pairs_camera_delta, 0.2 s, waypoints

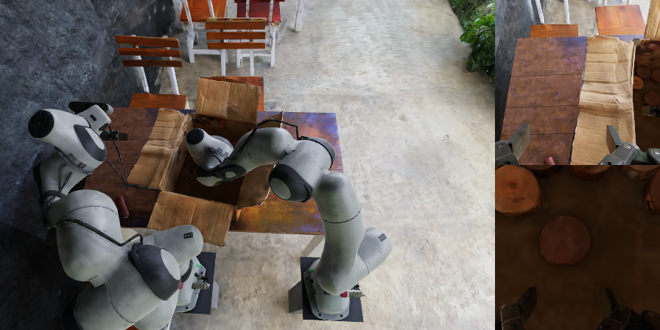R -179 28 1361, 4 38 93, 98 17 -11, 77. L -481 -99 1031, 3 -1 100, 100 6 -3, 87. Camera 1242, 0 -49 -87

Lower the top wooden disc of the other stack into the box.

R: position x=-4 y=-9 z=+19 rotation rx=+0.4 ry=-0.6 rz=+0.3 grip=-39 | L: position x=+0 y=+0 z=+0 grip=+1
